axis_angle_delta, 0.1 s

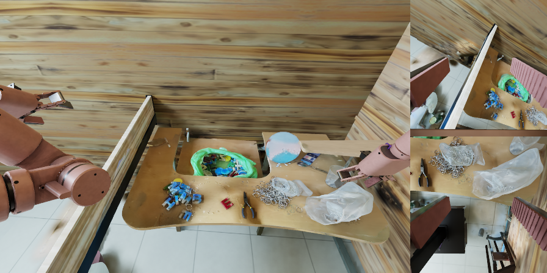R 431 -446 265, 27 -1 -96, 0 -100 1, 81. L 527 407 462, 79 -1 -62, 28 -88 37, 81. Base. Camera 57 0 743, 79 -1 -61, -1 -100 0

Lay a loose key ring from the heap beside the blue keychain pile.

right position: 0.0 0.0 0.0
left position: 0.0 0.0 0.0; rotation: -0.63 -0.69 0.37 0.1
base: 1.0 -0.1 0.2
